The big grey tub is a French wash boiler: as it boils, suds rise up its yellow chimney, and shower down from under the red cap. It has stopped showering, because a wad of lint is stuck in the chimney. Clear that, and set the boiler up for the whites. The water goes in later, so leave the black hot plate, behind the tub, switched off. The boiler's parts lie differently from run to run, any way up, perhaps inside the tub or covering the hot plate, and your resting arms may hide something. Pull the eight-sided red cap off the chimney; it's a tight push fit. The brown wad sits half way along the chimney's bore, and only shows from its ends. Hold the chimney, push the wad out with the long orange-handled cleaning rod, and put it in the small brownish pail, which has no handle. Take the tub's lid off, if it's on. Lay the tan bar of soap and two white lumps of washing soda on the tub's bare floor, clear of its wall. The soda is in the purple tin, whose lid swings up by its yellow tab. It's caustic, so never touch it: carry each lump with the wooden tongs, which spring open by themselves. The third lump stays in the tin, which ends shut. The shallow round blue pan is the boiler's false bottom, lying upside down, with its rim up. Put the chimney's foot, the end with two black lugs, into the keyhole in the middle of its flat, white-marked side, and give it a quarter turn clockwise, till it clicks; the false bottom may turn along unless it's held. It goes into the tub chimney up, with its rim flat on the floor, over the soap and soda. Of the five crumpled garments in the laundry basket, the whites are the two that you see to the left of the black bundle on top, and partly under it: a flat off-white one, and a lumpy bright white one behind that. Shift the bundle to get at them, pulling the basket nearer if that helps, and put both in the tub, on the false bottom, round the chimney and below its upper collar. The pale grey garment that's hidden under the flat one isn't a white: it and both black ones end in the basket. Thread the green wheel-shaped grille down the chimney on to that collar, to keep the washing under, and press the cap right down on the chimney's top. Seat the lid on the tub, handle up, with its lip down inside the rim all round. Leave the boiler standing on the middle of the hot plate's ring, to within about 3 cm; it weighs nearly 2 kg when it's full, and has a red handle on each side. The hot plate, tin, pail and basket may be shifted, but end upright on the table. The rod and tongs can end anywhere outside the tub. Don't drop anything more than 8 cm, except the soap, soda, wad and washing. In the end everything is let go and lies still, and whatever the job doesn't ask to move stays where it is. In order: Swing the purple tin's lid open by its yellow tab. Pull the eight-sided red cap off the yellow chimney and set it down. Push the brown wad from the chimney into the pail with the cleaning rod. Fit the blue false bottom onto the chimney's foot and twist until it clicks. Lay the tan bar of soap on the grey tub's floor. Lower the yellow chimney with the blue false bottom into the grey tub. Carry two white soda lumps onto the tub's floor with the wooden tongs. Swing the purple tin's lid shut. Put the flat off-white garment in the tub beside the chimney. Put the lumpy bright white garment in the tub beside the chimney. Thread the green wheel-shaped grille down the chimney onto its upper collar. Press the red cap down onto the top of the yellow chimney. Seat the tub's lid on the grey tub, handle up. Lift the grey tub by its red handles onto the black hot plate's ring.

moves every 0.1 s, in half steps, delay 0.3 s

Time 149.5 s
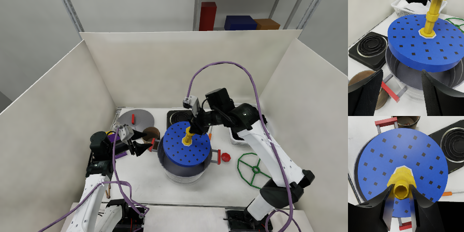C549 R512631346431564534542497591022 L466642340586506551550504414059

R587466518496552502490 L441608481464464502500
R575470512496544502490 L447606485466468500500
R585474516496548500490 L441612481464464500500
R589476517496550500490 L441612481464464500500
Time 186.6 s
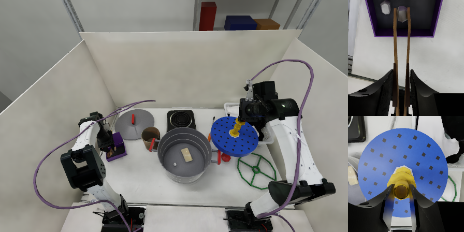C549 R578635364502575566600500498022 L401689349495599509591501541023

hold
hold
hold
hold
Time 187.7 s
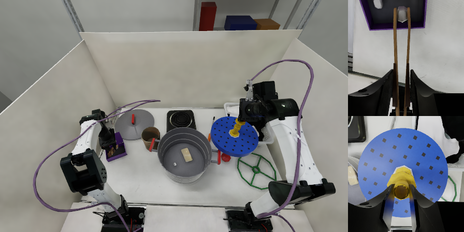C549 R578635364502575566600500498022 L408681348495599513595501532023

L572444466502556508500
L566448469504556508500
L565450473506556508500
L561456475506556508500
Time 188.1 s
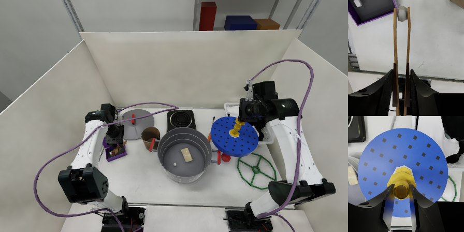C549 R578635364502575566600500498022 L422668345497598521600502506023

L559460479508556508500
L557466483508556508500
L557470487508556508500
L558476491506556508500
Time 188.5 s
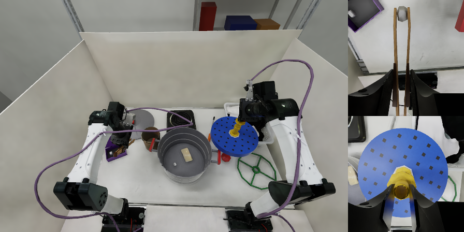C549 R578635364502575566600500498022 L433659341501596527598505479023

L558480495506556508500
L558486499506558508500
L560490501507558510500
L562496505505558510500
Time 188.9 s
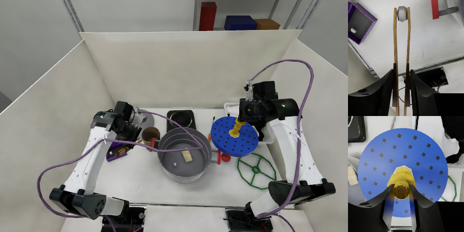C549 R578635364502575566600500498022 L443653338506595532589510455023

L566500507505558510500
L567510511501558510500
L569520515499558512500
L573532518495558514500
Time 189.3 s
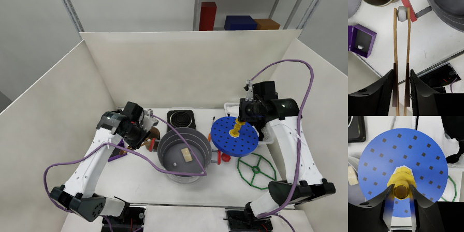C549 R578635364502575566600500498022 L452651336512594533573514433023

L575540516493558514500
L577546516493558516500
L579550516493558516500
L579556514491558516500
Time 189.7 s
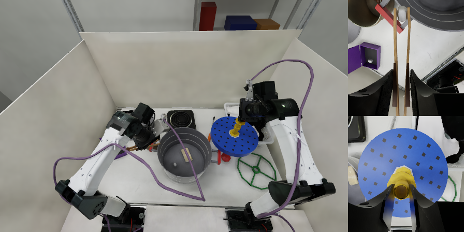C549 R578635364502575566600500498022 L462652336515594529551518416023

L579560514491556516500
L577568512489554517500
L577574508487554519500
L572580502485554519500
